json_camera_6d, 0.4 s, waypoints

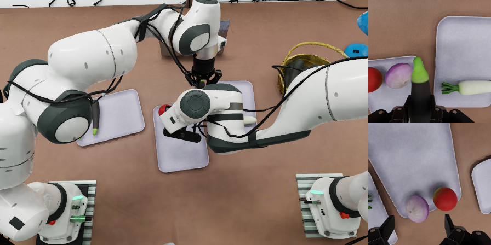R -4 -28 914, -10 5 99, -98 -19 -9, 78. L 73 -130 952, 3 60 80, 100 -3 -2, 30. Camera 1025, 0 -32 -95
{"right": {"position": [-0.004, -0.028, 0.914], "rotation": [-0.181, 0.981, -0.064, -0.979, -0.186, -0.087], "gripper": 0.078}, "left": {"position": [0.073, -0.130, 0.952], "rotation": [-0.013, -0.801, 0.598, 0.999, -0.028, -0.016], "gripper": 0.030}}

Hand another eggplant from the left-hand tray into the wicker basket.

{"right": {"position": [0.072, -0.051, 0.883], "rotation": [-0.036, 0.999, -0.037, -0.999, -0.037, -0.028], "gripper": 0.079}, "left": {"position": [0.070, -0.137, 0.958], "rotation": [-0.013, -0.806, 0.592, 1.000, -0.013, 0.004], "gripper": 0.000}}
